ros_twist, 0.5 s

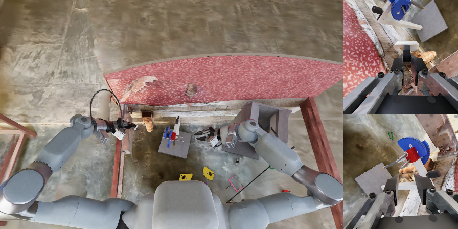R 395 -117 466, 13 75 -65, 59 47 66, 28. L 446 235 523, 32 -59 -74, -54 53 -66, 12. Camera 53 30 1549, 40 -1 -91, -1 -100 0

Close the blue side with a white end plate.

right_twist: {linear: {x: 0.000, y: 0.000, z: 0.000}, angular: {x: 0.00, y: 0.00, z: 0.00}}
right_gripper: {position: 0.029}
left_twist: {linear: {x: 0.003, y: -0.106, z: -0.071}, angular: {x: -0.28, y: 0.15, z: 0.09}}
left_gripper: {position: 0.000}
